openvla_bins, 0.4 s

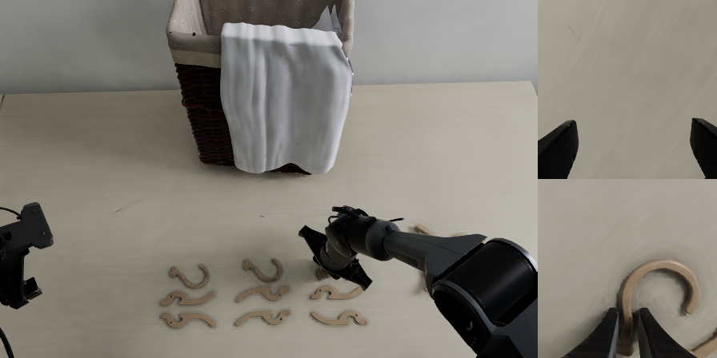R 125 183 860, -2 48 87, 73 60 -32, 14. L -431 166 738, -3 46 89, 54 75 -38, 79. Camera 855, 1 -48 -88

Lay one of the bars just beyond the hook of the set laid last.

136 108 92 130 121 116 39 128 128 128 128 128 128 205
